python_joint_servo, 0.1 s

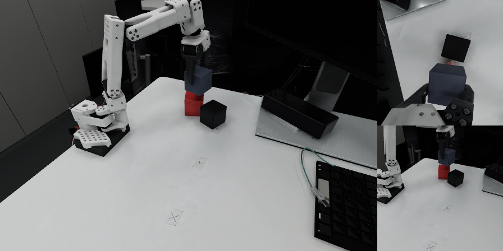R joints -52 16 -27 90 -150, 151 188 117, 12 16 -98, -18 -97 -18, 50. Camera 326 -288 353, -31 72 -62, 92 39 -1
arm.servo_j([-0.911, 0.271, -0.475, 1.579, -2.625])
arm.gripper.move(0.050)

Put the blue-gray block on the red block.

arm.servo_j([-0.958, 0.247, -0.425, 1.553, -2.621])
arm.gripper.move(0.040)
